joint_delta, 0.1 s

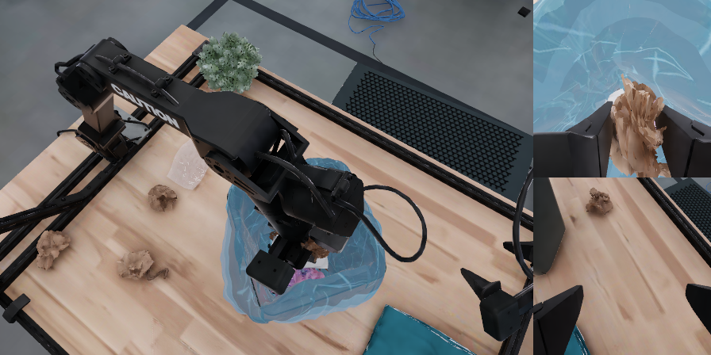R joints -49 47 46 -48 -16 -17, 153 -271 194, 30 60 -74, 89 -45 0, 79. L joints 3 118 120 -62 0 0, 18 -49 205, 2 -47 -88, -100 -4 0, 28. Camera -110 -60 710, 33 25 -91, 57 -82 -1

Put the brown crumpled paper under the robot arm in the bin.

R500500500500500500501 L500500500500500500540
